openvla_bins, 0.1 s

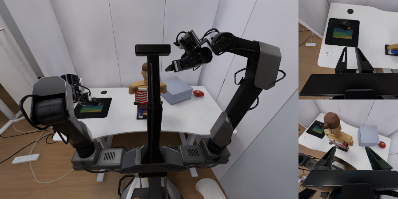R 127 -154 618, -35 0 94, 90 -28 34, 87. L -376 -4 743, -14 6 99, 98 -11 14, 23. Camera 673, 0 -80 -61

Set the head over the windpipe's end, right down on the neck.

done
